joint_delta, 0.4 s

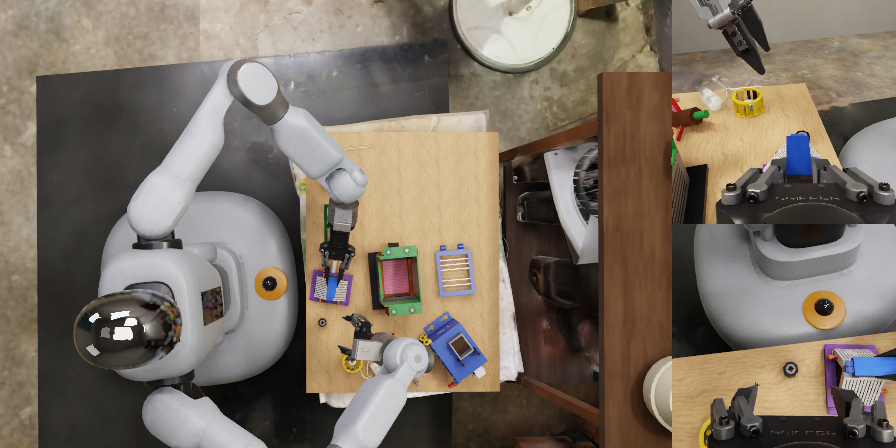R joints 49 59 -103 90 37 38 -74, 373 -132 155, -43 12 -90, 25 97 0, 70. L joints -15 -39 82 -96 -55 -10 47, 363 -10 92, -21 -84 -50, -97 25 -1, 24. Camera 343 132 1992, 2 1 -100, 99 -12 2

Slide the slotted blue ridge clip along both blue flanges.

R500500500500500500500499 L502492500496500507492476
